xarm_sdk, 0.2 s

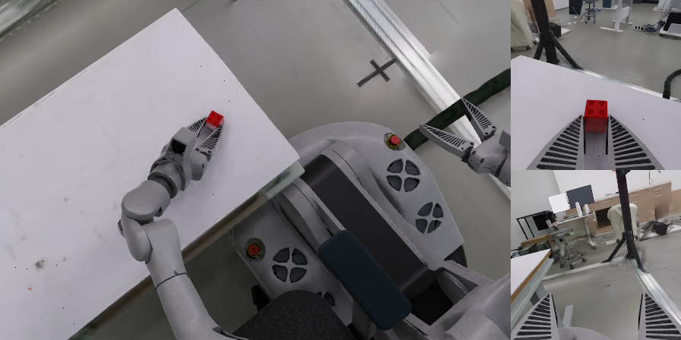R 354 -255 78, 94 3 -33, -5 -97 -23, 119. L 671 166 24, 35 -74 -57, -90 -43 0, 31. Camera 236 379 1390, 20 -16 -97, -61 -79 0
right.set_servo_cartesian([354.2, -255.4, 78.0, -145.0, -66.0, -35.8])
right.set_gripper_position(843)
left.set_servo_cartesian([670.6, 166.2, 24.3, 179.7, -55.1, -64.5])
left.set_gripper_position(220)

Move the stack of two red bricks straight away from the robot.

left.set_servo_cartesian([670.4, 166.2, 23.0, 179.7, -55.1, -64.5])
left.set_gripper_position(382)
